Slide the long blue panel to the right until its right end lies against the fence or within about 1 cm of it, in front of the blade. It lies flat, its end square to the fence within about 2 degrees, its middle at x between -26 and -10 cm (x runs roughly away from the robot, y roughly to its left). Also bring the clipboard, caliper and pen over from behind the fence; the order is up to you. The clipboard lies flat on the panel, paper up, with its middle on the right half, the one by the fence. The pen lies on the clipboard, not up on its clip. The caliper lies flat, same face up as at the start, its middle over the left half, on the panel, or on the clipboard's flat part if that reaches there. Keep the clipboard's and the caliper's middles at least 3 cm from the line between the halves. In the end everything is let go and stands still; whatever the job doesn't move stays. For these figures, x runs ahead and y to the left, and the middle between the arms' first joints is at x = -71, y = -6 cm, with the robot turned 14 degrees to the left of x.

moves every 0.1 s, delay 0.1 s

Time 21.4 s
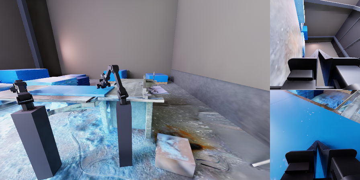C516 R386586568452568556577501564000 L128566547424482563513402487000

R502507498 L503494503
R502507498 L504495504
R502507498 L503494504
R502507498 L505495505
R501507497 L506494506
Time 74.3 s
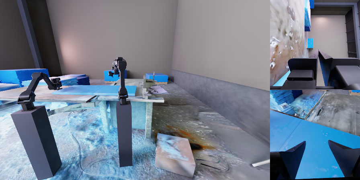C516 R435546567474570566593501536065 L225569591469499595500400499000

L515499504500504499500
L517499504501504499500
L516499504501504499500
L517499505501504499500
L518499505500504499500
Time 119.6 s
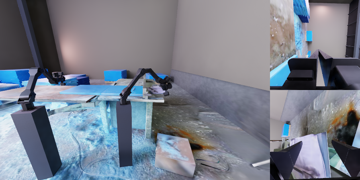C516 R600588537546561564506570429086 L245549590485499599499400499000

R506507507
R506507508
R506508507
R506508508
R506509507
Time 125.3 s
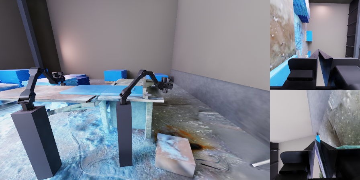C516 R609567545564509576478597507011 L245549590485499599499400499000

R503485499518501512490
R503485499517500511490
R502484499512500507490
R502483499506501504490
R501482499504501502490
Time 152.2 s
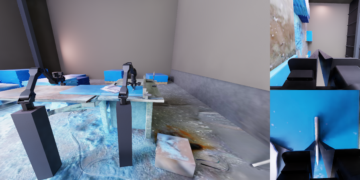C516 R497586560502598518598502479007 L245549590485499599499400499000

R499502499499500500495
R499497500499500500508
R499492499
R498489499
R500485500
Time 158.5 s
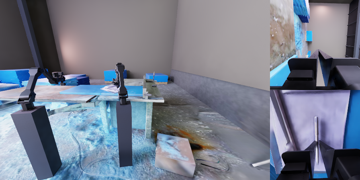C516 R441583565486599509563502578007 L245549590485499599499400499000

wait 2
R500500499500500500539
R499499500500500500539
R501494500500500500526
R500489500
R500485500
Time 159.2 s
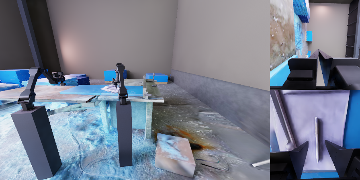C516 R441582564486599508563502578047 L245549590485499599499400499000

R500484500
R500486500
R500486499
R500486499
R500490500
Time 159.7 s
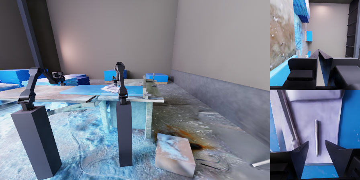C516 R441574564486599508563502578046 L245549590485499599499400499000

R500496500
hold
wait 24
R490496492502497502500
R468487471504489506500
R453481454507482510500
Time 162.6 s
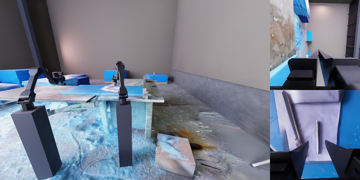C516 R437571560482598510559502581046 L245549590485499599499400499000

R461485457506484509500
R483493479503492505500
R497499495
hold
hold
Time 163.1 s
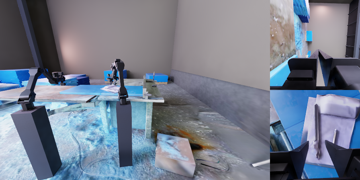C516 R427567550472595512546502589046 L245549590485499599499400499000

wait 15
R499504502
R498508503
R497511502
R497512503499501500500
R497512503
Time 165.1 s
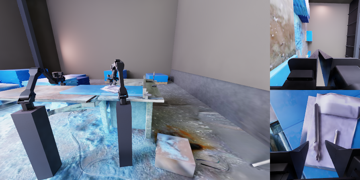C516 R425571551472595512546502589046 L245549590485499599499400499000

R497512504
R496511503500501500500
R497511503
R498507502
R498507502
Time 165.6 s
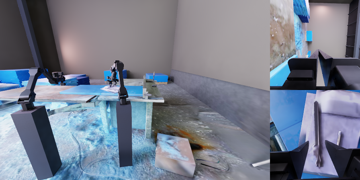C516 R424576552472595512547503588046 L245549590485499599499400499000

R498508501
R498508501
R498507501
R497506502
R498506501
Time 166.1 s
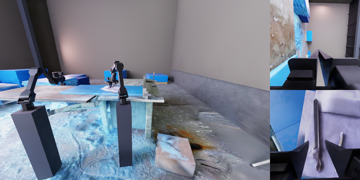C516 R423579553472595512547502588046 L245549590485499599499400499000

R498505501
R499504501
R499504501
R499504500
R499505500
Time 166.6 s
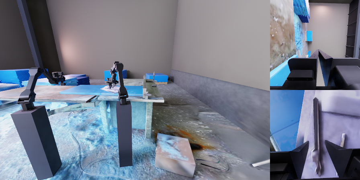C516 R422581553472595512547502588046 L245549590485499599499400499000

R498504501
R498505501
R499504500
R500504500
R499504500
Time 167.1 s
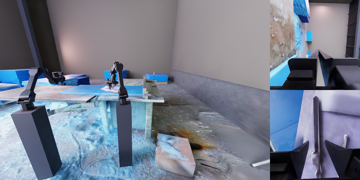C516 R421583554472595512547502588046 L245549590485499599499400499000

R499504500
R500504500
R501505500
R501503500
hold
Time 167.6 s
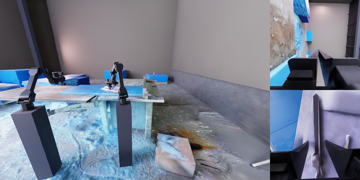C516 R421584554472595512547502588046 L245549590485499599499400499000

hold
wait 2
R500501500500501500494
R500501500500501500494
R500501500500500500488
R500501498500500500488
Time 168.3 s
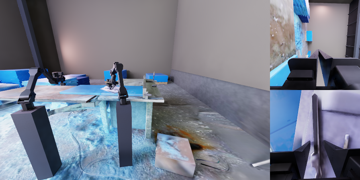C516 R421584554472595513548502588034 L245549590485499599499400499000

R501501499500500499488
R500500498499500500488
R500500501500500500488
R500501500500500500491
R500500500500500500494
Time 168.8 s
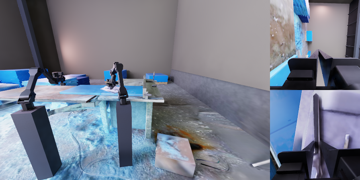C516 R421584554472595513547502588015 L245549590485499599499400499000

R500501500500500500492
R500501501500500500495
R501500500500500500495
R501496501500500500504
R501492500
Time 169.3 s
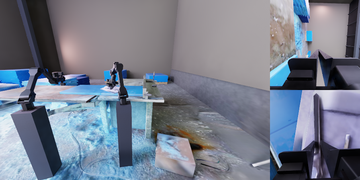C516 R421584554472595512547502588014 L245549590485499599499400499000

R500487500
R500483502
R499482502
R500484501
R500490501
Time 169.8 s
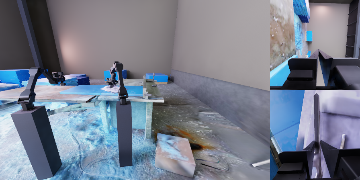C516 R421579553473596511547503588014 L245549590485499599499400499000

R500494501
R501497502
R500497501
R500497501
R500497501
R500498502
R500498501
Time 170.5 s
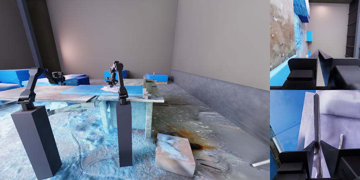C516 R421578553472595512547503588014 L245549590485499599499400499000

R499498501
hold
hold
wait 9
R494500500500501500500
R480499501500503499500
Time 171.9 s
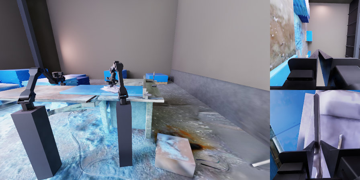C516 R421578554472595512547502588014 L245549590485499599499400499000

R460498502500505499500
R442498499499507500500
R433498495499508501500
R430499489500509502500
R436501484500508502500
